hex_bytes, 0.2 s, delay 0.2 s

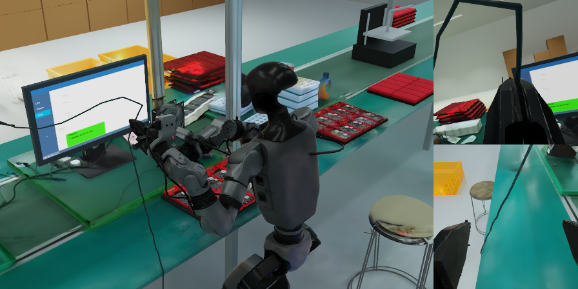R -132 712 1196, -67 26 -70, -72 1 69, 80. L -217 551 1167, -68 -42 60, 55 23 80, 3. Camera 958, 0 47 88, 100 0 0

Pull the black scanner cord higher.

8087F485A8107FA7FB00087F8268587CA85B7EAFFF
